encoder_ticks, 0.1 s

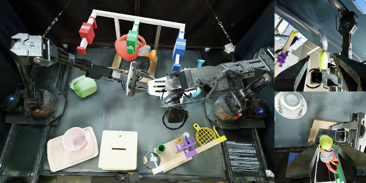R joints 17 -1 -8 -21 97 -79, -24 -102 288, 34 12 -93, -10 99 9, 20. L joints 17 19 29 -142 65 21, 27 -72 227, -32 -93 17, 70 -11 71, 37. Camera -317 -1 840, 45 -1 -89, 2 -100 2
2237,2037,1955,1806,3150,1144,20,2244,2267,2373,436,2786,2291,37

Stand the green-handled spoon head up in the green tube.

2237,2037,1955,1806,3150,1144,0,2233,2268,2353,431,2770,2287,38
